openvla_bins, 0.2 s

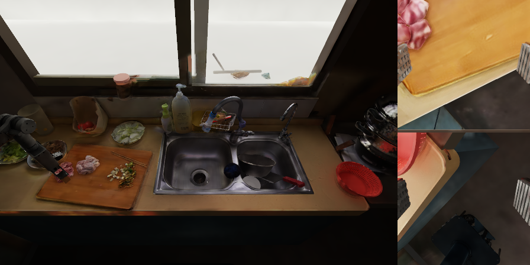R 820 302 697, -28 40 87, 61 78 -16, 81. L -592 189 816, -1 69 73, 85 38 -35, 81. Base. Camera 1009, 1 -68 -73

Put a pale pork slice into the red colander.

128 128 128 128 128 128 255 128 128 128 128 128 128 255 136 128 128
